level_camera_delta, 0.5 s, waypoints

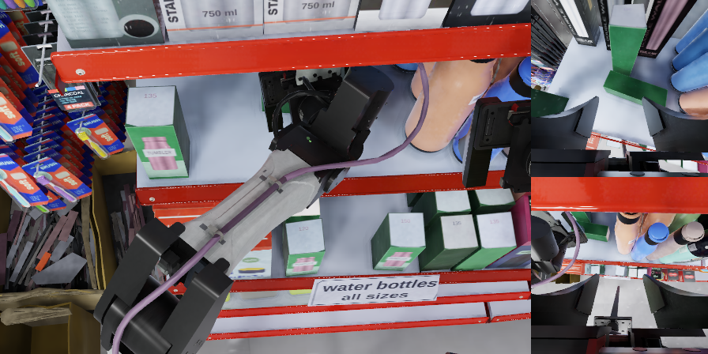R 277 589 287, -9 56 82, 99 1 11, 87. L 55 737 448, -23 39 89, 97 -3 26, 86. Camera 884, 0 93 38, 100 0 0

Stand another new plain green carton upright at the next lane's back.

R500500500 L492507563492503504501
